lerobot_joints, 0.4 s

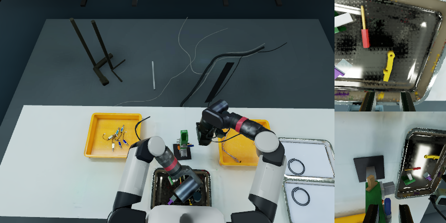R joints -112 -51 94 -75 59 -76 -140, 387 -95 253, -26 16 -95, -96 -9 25, 21. L joints -114 18 -110 -119 62 53 -56, 140 -45 116, 0 -11 -99, 14 -99 11, 26. Camera 30 56 1309, 45 3 -89, 3 -100 -2
{"right_j1.pos": -112.5, "right_j2.pos": -50.9, "right_j3.pos": 93.7, "right_j4.pos": -74.7, "right_j5.pos": 58.8, "right_j6.pos": -75.9, "right_j7.pos": -140.4, "right_grip.pos": 46, "left_j1.pos": -114.1, "left_j2.pos": 18.3, "left_j3.pos": -110.5, "left_j4.pos": -118.6, "left_j5.pos": 62.4, "left_j6.pos": 53.1, "left_j7.pos": -55.8, "left_grip.pos": 58}

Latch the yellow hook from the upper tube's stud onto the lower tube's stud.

{"right_j1.pos": -112.5, "right_j2.pos": -50.9, "right_j3.pos": 93.7, "right_j4.pos": -74.7, "right_j5.pos": 58.8, "right_j6.pos": -75.9, "right_j7.pos": -140.4, "right_grip.pos": 44, "left_j1.pos": -104.3, "left_j2.pos": 8.8, "left_j3.pos": -109.5, "left_j4.pos": -101.7, "left_j5.pos": 66.7, "left_j6.pos": 59.4, "left_j7.pos": -39.6, "left_grip.pos": 57}
